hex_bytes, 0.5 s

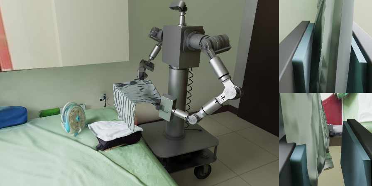R 19 477 1489, 6 15 -99, -4 99 15, 16. L 89 504 1229, -77 -16 62, 7 -99 -16, 14. Camera 923, 0 34 94, 100 0 0

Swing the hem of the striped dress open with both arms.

8007CC8007F88077E1FFF8047FA7FD8038037E0FFF
